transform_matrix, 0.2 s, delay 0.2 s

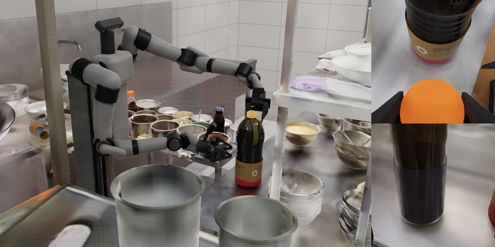R 524 6 72, 96 22 -15, 22 -97 2, 89. L 619 45 205, 8 -72 -69, -99 -14 3, 41. Camera 911 -1595 792, -32 88 -34, 94 34 0
right matrix: 0.138 0.224 0.965 0.524 0.057 -0.974 0.218 0.006 0.989 0.025 -0.147 0.072; gripper: 0.089
left matrix: 0.125 -0.989 0.080 0.619 -0.682 -0.144 -0.717 0.045 0.720 0.035 -0.693 0.205; gripper: 0.041

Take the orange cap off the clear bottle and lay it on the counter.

right matrix: 0.135 0.238 0.962 0.525 0.042 -0.971 0.234 0.015 0.990 0.009 -0.141 0.077
left matrix: 0.121 -0.989 0.079 0.619 -0.682 -0.141 -0.718 0.045 0.722 0.033 -0.691 0.205; gripper: 0.030
